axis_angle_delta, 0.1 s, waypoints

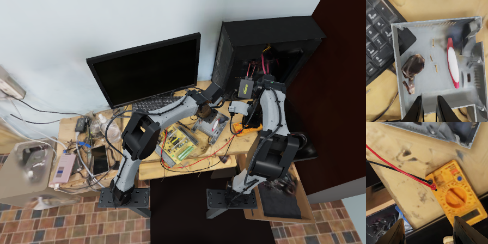R 291 -292 162, 8 7 -99, 96 -28 6, 44. L 355 -132 116, 35 -27 -90, -62 -79 0, 14. Camera -145 -8 893, 51 -1 -86, 1 -100 2

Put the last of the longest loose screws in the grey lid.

right position: 0.0 0.0 0.0; rotation: 0.02 -0.41 -0.91 0.3; gripper: 4.5
left position: -1.2 1.3 2.2; rotation: -0.65 -0.76 -0.02 2.1; gripper: 1.4
